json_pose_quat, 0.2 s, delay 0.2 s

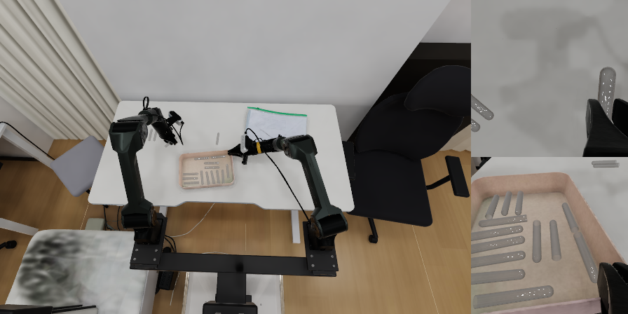R 392 35 54, -2 94 -35, 100 1 -1, 4. L 429 326 83, 5 -7 -100, -67 -74 2, 12. Camera -187 -24 1106, 47 3 -88, 4 -100 -1
{"right": {"position": [0.392, 0.035, 0.054], "rotation": [0.409, -0.579, -0.583, -0.396], "gripper": 0.004}, "left": {"position": [0.429, 0.326, 0.083], "rotation": [0.025, 0.933, -0.357, 0.038], "gripper": 0.012}}

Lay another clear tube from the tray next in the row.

{"right": {"position": [0.390, 0.033, 0.046], "rotation": [0.402, -0.588, -0.585, -0.387], "gripper": 0.003}, "left": {"position": [0.468, 0.370, 0.084], "rotation": [0.019, 0.973, -0.228, 0.037], "gripper": 0.000}}
